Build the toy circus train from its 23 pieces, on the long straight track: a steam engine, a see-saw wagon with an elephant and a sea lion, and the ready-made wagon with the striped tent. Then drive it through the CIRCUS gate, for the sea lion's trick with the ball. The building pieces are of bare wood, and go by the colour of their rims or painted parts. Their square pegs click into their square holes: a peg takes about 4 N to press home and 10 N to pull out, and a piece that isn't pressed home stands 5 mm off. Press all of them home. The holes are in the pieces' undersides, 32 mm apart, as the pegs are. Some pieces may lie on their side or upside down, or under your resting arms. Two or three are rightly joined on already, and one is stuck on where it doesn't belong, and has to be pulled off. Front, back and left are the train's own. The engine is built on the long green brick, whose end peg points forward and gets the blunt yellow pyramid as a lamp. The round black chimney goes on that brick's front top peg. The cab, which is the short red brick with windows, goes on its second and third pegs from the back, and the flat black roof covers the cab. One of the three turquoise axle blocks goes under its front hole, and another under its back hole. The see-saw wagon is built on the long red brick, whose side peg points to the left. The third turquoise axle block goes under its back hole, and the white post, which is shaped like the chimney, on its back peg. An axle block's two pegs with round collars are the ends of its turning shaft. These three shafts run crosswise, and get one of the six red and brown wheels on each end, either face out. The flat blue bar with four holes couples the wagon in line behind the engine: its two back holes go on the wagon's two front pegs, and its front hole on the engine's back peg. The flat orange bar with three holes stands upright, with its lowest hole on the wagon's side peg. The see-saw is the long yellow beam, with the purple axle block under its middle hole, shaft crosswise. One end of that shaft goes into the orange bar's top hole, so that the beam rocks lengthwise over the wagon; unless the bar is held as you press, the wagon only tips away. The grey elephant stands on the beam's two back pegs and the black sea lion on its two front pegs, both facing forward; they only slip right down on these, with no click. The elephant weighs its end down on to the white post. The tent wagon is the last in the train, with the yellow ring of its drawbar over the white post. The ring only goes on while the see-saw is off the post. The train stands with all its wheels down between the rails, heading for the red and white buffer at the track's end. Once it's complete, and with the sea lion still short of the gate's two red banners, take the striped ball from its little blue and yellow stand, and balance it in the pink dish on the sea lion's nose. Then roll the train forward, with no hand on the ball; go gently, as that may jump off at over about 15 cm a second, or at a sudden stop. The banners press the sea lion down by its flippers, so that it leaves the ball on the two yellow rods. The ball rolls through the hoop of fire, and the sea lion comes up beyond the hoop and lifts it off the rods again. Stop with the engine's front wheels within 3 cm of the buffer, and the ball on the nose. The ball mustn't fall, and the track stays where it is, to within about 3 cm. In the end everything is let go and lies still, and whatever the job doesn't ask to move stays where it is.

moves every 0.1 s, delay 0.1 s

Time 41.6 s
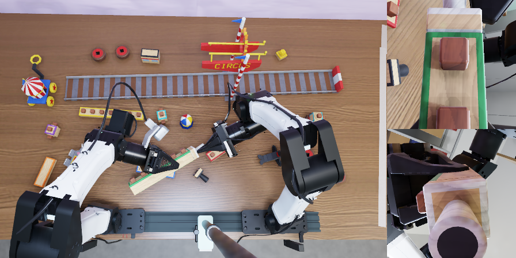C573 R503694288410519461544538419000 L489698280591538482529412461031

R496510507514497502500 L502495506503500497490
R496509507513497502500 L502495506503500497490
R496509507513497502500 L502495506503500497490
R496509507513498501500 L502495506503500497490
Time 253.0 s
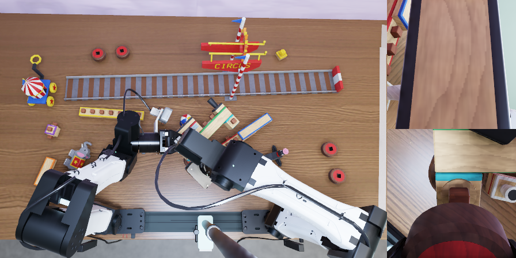C573 R505686279482597517570500572051 L500696296598518505519403482031

R489505508
R494507506
R498508504
R500509503
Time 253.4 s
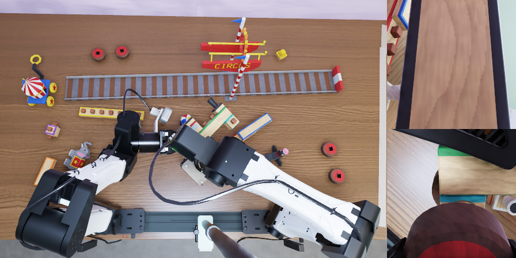C573 R502687281482597518570500571051 L500696296598518505519403482031

R501512502
R503515500
R504513499
R503510499
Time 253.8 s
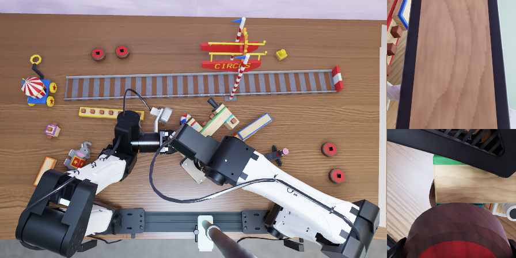C573 R502688282481596518571500571051 L500696296598518505519403482031

R502507499
R502507499
R503507499
R503507498
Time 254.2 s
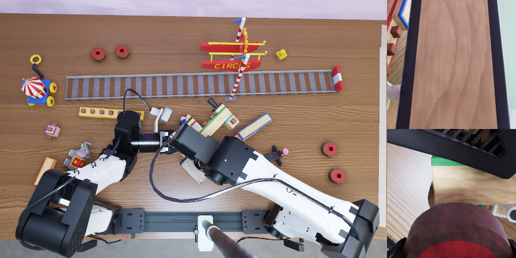C573 R502689282481596519571500571051 L500696296598518505519403482031

R503506498
R501504498
R500503499
R500502499
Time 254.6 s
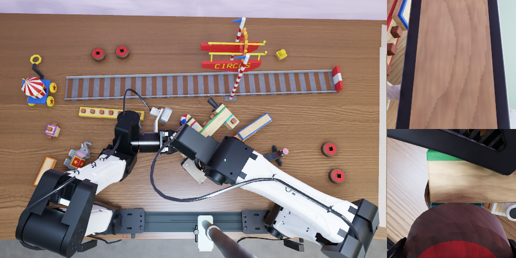C573 R503690282482597518570500571051 L500696296598518505519403482031

R500502499
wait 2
R500502499
R501504499
R501504500
R501503501
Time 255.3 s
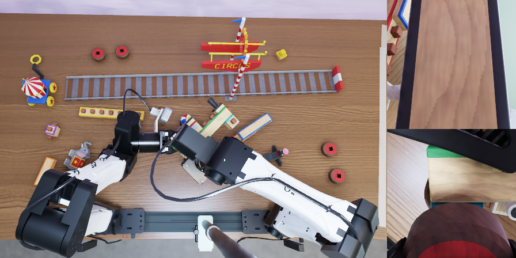C573 R503691282483597517570500571051 L500696296598518505519403482031

R500502500
R500503500
R501502500
hold
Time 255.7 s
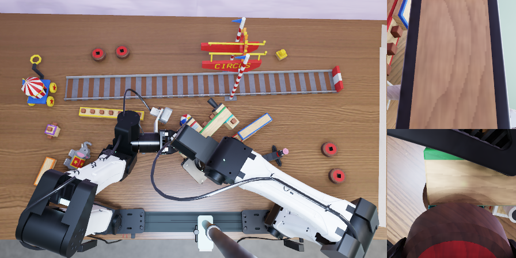C573 R503692282482597517570500571051 L500696296598518505519403483031

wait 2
R501501500
R501503500501500501490
R501506500 L500497500500501499490
R501508499500500500490 L501494498
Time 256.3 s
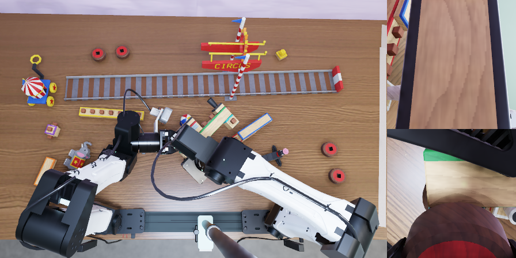C573 R503693282482597518570500571051 L500697296598519505519403483031

R501505499 L502492498501503498490
R502505499499500498490 L502488497503504497490
R503506498 L503484497503505496490
R503507498 L503483497504505495490
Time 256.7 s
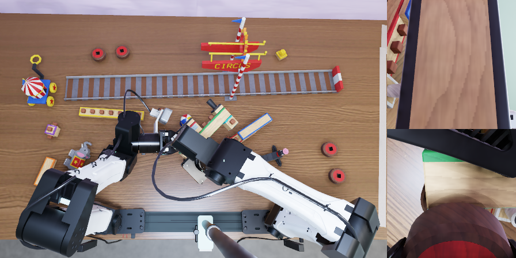C573 R503694282481597518570500571051 L500698296598520505520403485031

R503507498 L503483497504505495490
R503506498 L503483498504505495490
R504505498499500497490 L503483498504505495490
R504504498499500497490 L503483498504505495490
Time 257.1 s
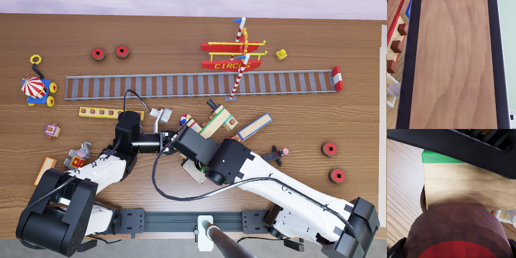C573 R502695282481597518570501571051 L500698296598520505521403485031

R504504498499500497490 L503483498504505495490
R504504498499500497490 L503483498504505495490
R504504498499500497490 L503484498504504496490
R504504499 L502486498503504496490
R504504499499500497490 L502486498503504496490
R504504499499500497490 L502486498503503496490
R504505499499500497490 L502487498503503497490
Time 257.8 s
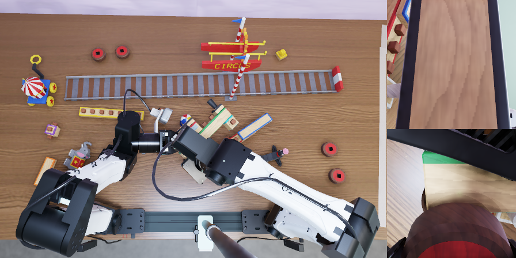C573 R502694282481597518570501571051 L500697296598519505519403484031

R504506498498500497490 L502489498502503497490
R504506499498500497490 L502490498502503497490
R504507498498500496490 L502491498502502498490
R504508499498500496490 L501492499502502498490
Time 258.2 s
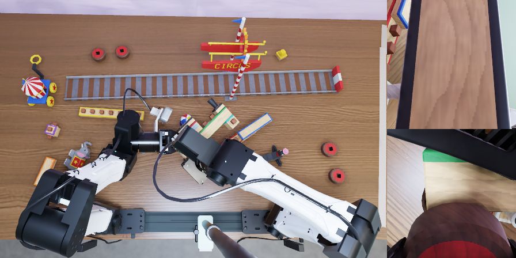C573 R502693282480596518570501571051 L500696296598518504518403483031

R504509499498500496490 L501493499502502498490
R503510499498500496490 L501495499
R503511498497500496490 L501496498
R503511498497500496490 L501496498
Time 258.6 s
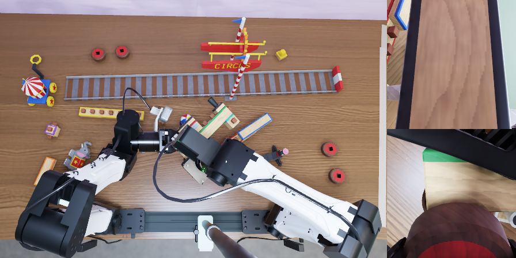C573 R502693282480596519570501571051 L500695296598517504518403483031

R503511498497500496490 L501496498
R503512498497500496490 L501496498
R503512498497500496490 L501497498
R503512497497500496490 L501497497
R503512497497500496490 L501497497
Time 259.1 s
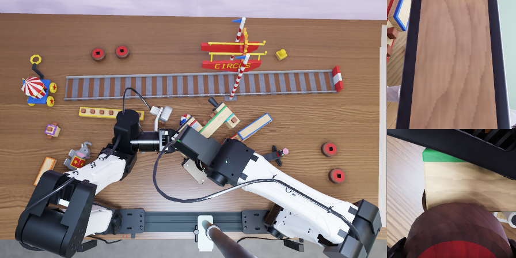C573 R503692283480596519570500571051 L501695296598517504518403482031

R503512497497500496490 L501497497
R503513497497500496490 L501498497
R503513497497500496490 L501498497
R503513497497500496490 L500498497
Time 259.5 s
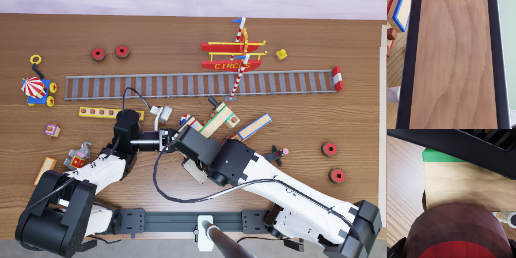C573 R503692283480596520570500571051 L501695296598517505517403482031

R503513497496500496490 L500499497
R503514497496500496490 L500499497
R503514496496500496490 L500499497
R502512497497500497490 L500502498500501500490
R501510497497500497490 L499505498499500501490
R501509498497500498490 L499505499
R501508498498500498490 L498508499499499502490
R500506498 L498510500498498503490
R500506498498500499518 L498510500498498503490
R500506498498500499518 L498510500498498503490
R500506498498500498516 L498510500498498503490
R498500500 L495528505494492507490
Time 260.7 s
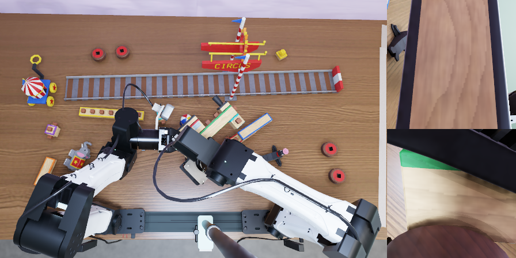C573 R503694282482597518570499571067 L502687295599510498509404474031

R496495501 L493545507487488511490
R496495501 L493544507487488511490
R496495501 L494538509489488510490
R497494503 L495529509492489509490
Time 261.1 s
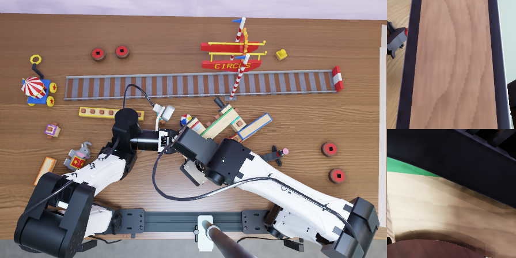C573 R503695281483597516570500572068 L502690293599511497510404475031

R498494503 L496521510494491508490
R498495503 L497514509496492506490
R499497502 L498508509497493504490
R500498501 L499504508499495502490
